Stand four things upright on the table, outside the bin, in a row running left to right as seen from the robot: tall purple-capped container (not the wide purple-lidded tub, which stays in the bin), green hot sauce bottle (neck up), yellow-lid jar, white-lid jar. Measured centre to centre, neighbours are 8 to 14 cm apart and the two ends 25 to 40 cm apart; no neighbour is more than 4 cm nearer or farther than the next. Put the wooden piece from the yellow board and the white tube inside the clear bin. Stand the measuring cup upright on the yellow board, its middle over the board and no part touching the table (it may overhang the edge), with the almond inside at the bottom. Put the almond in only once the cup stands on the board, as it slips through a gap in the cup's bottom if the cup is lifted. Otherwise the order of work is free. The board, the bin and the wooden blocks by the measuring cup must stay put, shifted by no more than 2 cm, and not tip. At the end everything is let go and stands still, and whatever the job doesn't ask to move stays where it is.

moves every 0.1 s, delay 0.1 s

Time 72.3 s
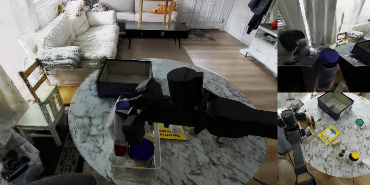C539 R485574329412529539540499592033

R523487505501503501490
R536492507500504500490
R554497510500506500490
R563501511500507500490
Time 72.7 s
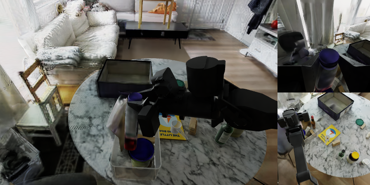C539 R496569331414528543544499590033

R568508512499509499490
R568509512499509499490
R565518512499509499490
R561526511500508498490
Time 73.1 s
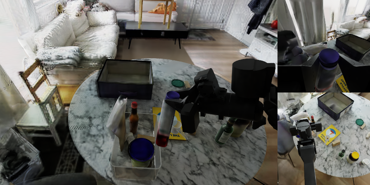C539 R523572336420530552555499584033

R559533511500509499490
R559534511500511499490
R559535511500512500490
R560535512500513501490
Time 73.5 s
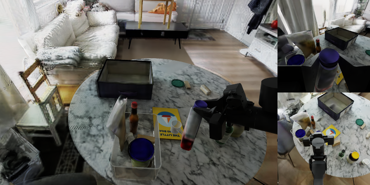C539 R547585341428532562565498576033

R555535511501513501490
R551534510501513501490
R535526507501509500490
R523521505500506500490
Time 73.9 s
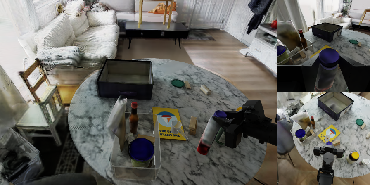C539 R569599345440531574577498563033

R509509501
R503502500
R500498500
R500498500
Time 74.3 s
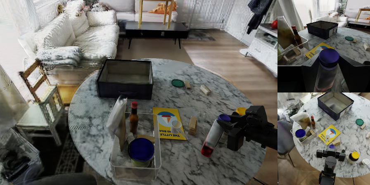C539 R573603345443531576580498560033

R500498500
R499498500
R499498500
hold
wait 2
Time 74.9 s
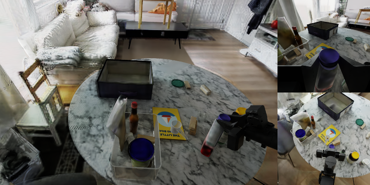C539 R573602345443530576579498561033

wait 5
R501506501
R500512500
R500515500
R500513500
R500506500
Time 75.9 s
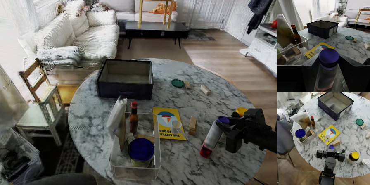C539 R573606345443530576580498560033

R500504500
hold
hold
hold
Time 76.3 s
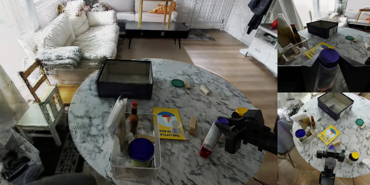C539 R573606345443530576580498560033

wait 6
R500500500500500500540
R500500500500500500540
R500500499500500500540
R500499500500500500520
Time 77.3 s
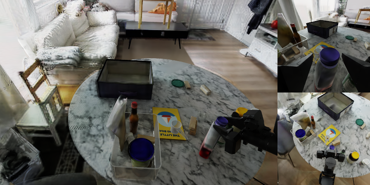C539 R573607345443530576580498560072

R504492494
R509484488
R513477483
R515474480
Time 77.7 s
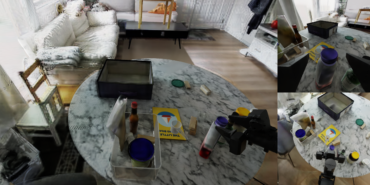C539 R575603342443530576580498560082

R516473476
R517473475
R515478479
R512482483
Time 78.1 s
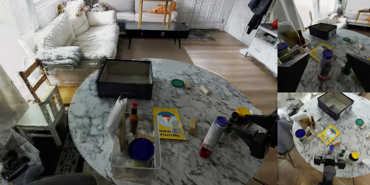C539 R581593334443530576580499560082

R506490491
R502497497
hold
hold
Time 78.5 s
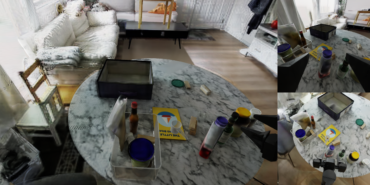C539 R584589330443530576580499560082

hold
hold
hold
hold
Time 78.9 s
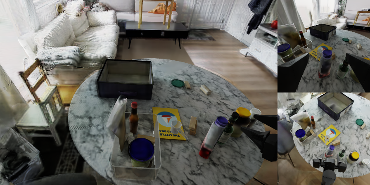C539 R584589330443530576580499560082

hold
hold
hold
hold
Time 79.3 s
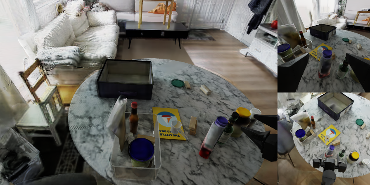C539 R584589330443530576580499560082

hold
hold
hold
hold
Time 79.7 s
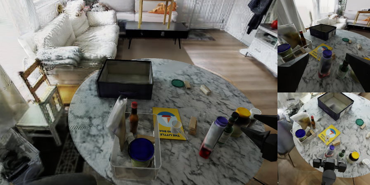C539 R584589330443530576580499560082

done
